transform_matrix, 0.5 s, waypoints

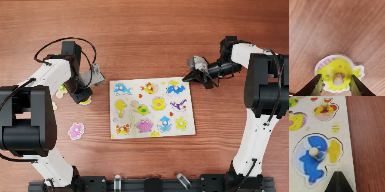R 373 -133 21, -6 83 -55, 100 2 -8, 0. L 319 247 22, -2 0 -100, -82 -57 1, 32. Camera 12 19 880, 33 0 -94, -2 -100 -1
right matrix: 0.054 0.997 -0.059 0.373 0.557 0.019 0.830 -0.133 0.829 -0.078 -0.554 0.021; gripper: 0.000
left matrix: 0.574 -0.819 -0.018 0.319 -0.819 -0.574 0.001 0.247 -0.011 0.015 -1.000 0.022; gripper: 0.032

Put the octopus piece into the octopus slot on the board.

right matrix: 0.085 0.991 -0.104 0.360 0.635 0.027 0.772 -0.141 0.768 -0.132 -0.627 -0.003
left matrix: 0.574 -0.819 -0.013 0.318 -0.819 -0.574 0.001 0.247 -0.008 0.010 -1.000 0.024; gripper: 0.000
